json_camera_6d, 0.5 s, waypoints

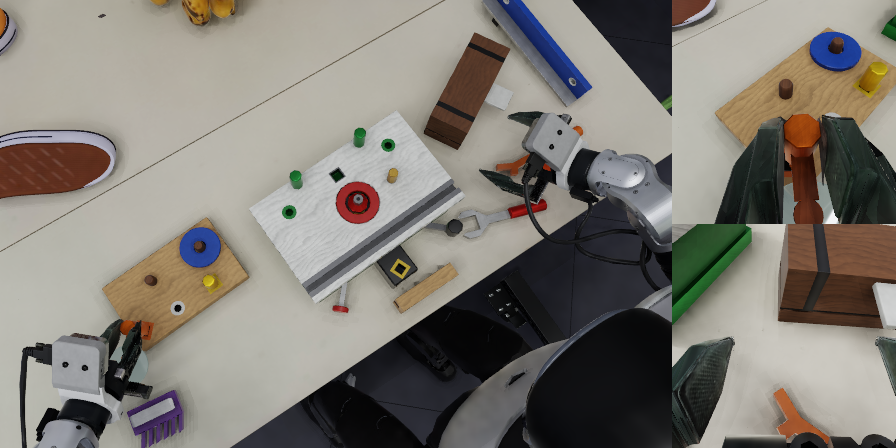R 229 -108 768, -69 -34 64, 49 -87 6, 82. L -252 125 677, 14 -69 71, 99 15 -5, 18. Camera 771, 1 -25 -97
{"right": {"position": [0.229, -0.108, 0.768], "rotation": [-0.538, -0.355, -0.764, 0.485, -0.872, 0.063], "gripper": 0.082}, "left": {"position": [-0.252, 0.125, 0.677], "rotation": [0.068, -0.707, -0.704, 0.988, 0.147, -0.052], "gripper": 0.018}}

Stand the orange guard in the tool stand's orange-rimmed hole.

{"right": {"position": [0.228, -0.108, 0.768], "rotation": [-0.538, -0.354, -0.765, 0.485, -0.872, 0.063], "gripper": 0.082}, "left": {"position": [-0.254, 0.128, 0.683], "rotation": [0.102, -0.689, -0.718, 0.984, 0.174, -0.026], "gripper": 0.000}}
